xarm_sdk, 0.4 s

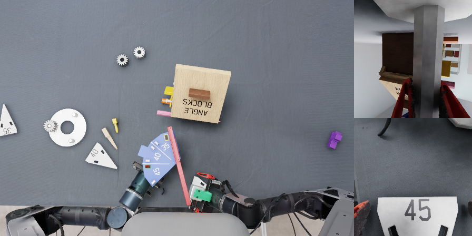R 140 -53 21, 20 61 -76, 95 -32 -1, 98. L 266 68 80, 81 -50 -30, 52 85 -1, 24. Camera 279 0 995, 11 1 -99, -2 -100 -1
right.set_servo_cartesian([140.0, -52.9, 21.2, -179.4, -40.1, 70.8])
right.set_gripper_position(844)
left.set_servo_cartesian([266.3, 67.7, 79.6, -177.2, 72.2, 151.1])
left.set_gripper_position(207)

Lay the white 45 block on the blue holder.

right.set_servo_cartesian([140.3, -48.5, 13.0, -179.6, -40.1, 71.1])
right.set_gripper_position(848)
left.set_servo_cartesian([264.1, 67.8, 77.6, -176.1, 71.4, 152.2])
left.set_gripper_position(0)
